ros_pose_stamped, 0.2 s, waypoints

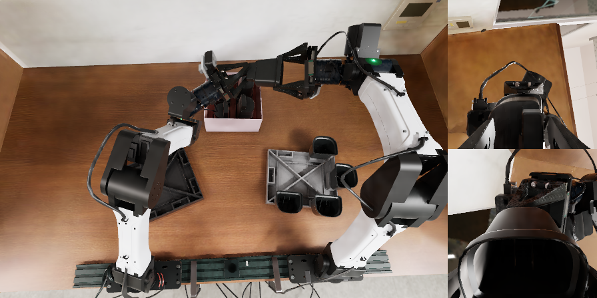R 461 -128 300, 22 96 -20, -96 17 -22, 76. L 487 -49 280, 36 -88 30, -16 26 95, 39. Camera 66 22 794, 37 -1 -93, -4 -100 -1
right_pose: {position: {x: 0.4605, y: -0.1281, z: 0.3005}, orientation: {x: -0.550, y: 0.546, z: 0.336, w: 0.536}}
right_gripper: {position: 0.0764}
left_pose: {position: {x: 0.4874, y: -0.0490, z: 0.2796}, orientation: {x: 0.583, y: 0.101, z: 0.175, w: 0.787}}
left_gripper: {position: 0.0394}

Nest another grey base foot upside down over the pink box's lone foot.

right_pose: {position: {x: 0.4606, y: -0.1282, z: 0.3004}, orientation: {x: -0.550, y: 0.546, z: 0.335, w: 0.536}}
right_gripper: {position: 0.0692}
left_pose: {position: {x: 0.4818, y: -0.0601, z: 0.2874}, orientation: {x: 0.576, y: 0.100, z: 0.172, w: 0.793}}
left_gripper: {position: 0.0317}
